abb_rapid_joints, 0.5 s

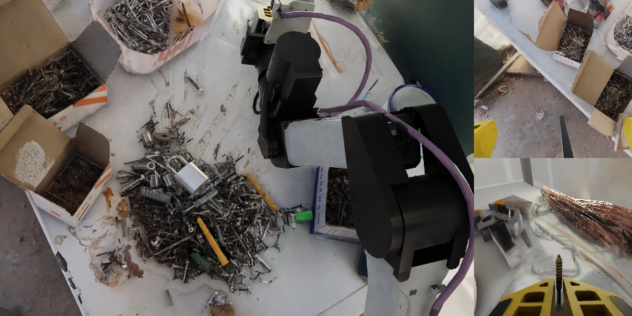R joints 30 134 66 56 14 3, 524 -57 69, 95 26 -19, 27 -96 0, 5. L joints 13 76 99 -83 6 10, 275 356 328, 51 2 -86, 2 -100 -1, 94. Camera -3 -7 718, 39 -9 -92, 27 -94 21
T_ROB_R: MoveAbsJ [29.6,133.6,65.9,56.1,13.8,3.0], vmax, fine, tool0;
T_ROB_R: g_MoveTo 5.5;
T_ROB_L: MoveAbsJ [12.8,75.9,98.9,-82.6,5.7,10.3], vmax, fine, tool0;
T_ROB_L: g_MoveTo 94.3;

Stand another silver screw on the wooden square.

T_ROB_R: MoveAbsJ [29.1,137.2,66.2,57.2,13.3,2.8], vmax, fine, tool0;
T_ROB_R: g_MoveTo 1.0;
T_ROB_L: g_MoveTo 94.4;
